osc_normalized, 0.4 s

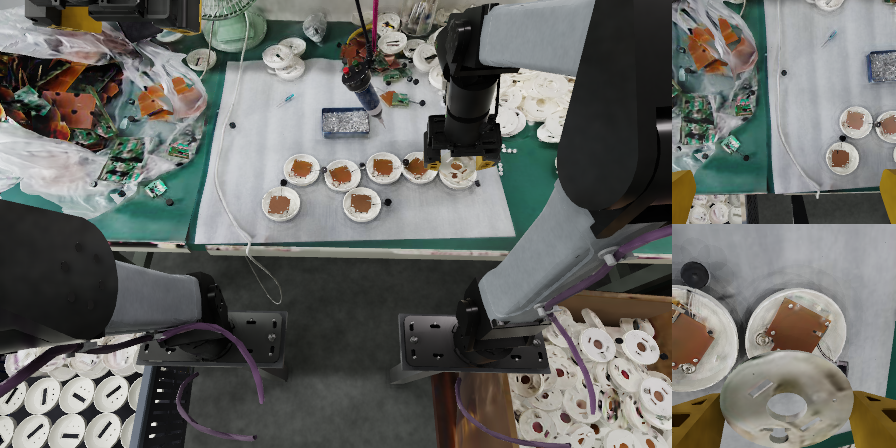R 287 -191 269, 1 -18 -98, -8 -98 18, 59. L 279 228 523, 48 -2 -88, -2 -100 1, 93. Camera -85 9 768, 45 1 -89, 2 -100 0

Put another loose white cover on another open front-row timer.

[-0.090, 0.269, -0.009, 0.083, 0.002, -0.013, 0.02, 0.000, 0.000, 0.000, 0.000, 0.000, 0.000, -1.00]
